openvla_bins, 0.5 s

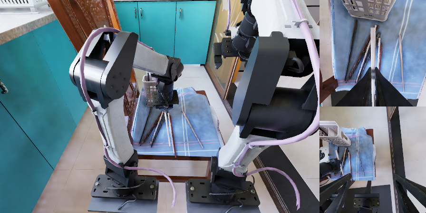R 236 -135 535, 7 39 92, 100 0 -8, 90. L 22 12 714, 1 55 83, 100 -9 4, 6. Camera 556, -4 -79 -62

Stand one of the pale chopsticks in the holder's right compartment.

128 128 128 128 128 128 255 128 128 128 128 127 128 0
